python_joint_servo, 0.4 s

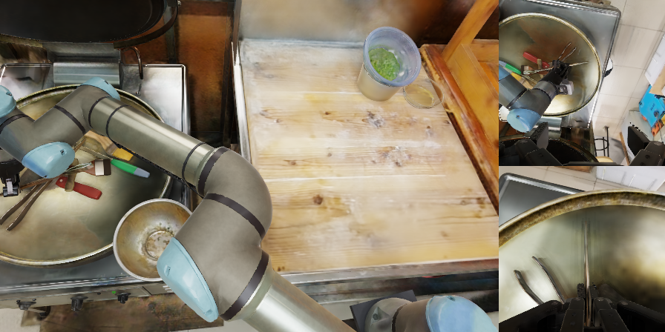R joints 135 -13 22 -109 -76 130, 522 405 41, -5 31 -95, 99 14 -1, 7. L joints 73 -127 112 -105 -82 -14, 376 476 493, 50 1 -87, -1 100 0, 87. Camera 79 1 830, 45 -21 -87, -23 -97 12
right.servo_j([2.360, -0.229, 0.377, -1.911, -1.319, 2.260])
right.gripper.move(0.007)
left.servo_j([1.281, -2.212, 1.957, -1.827, -1.433, -0.246])
left.gripper.move(0.087)

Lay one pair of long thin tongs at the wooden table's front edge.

right.servo_j([2.332, -0.512, 0.713, -1.945, -1.298, 2.165])
right.gripper.move(0.000)
left.gripper.move(0.088)
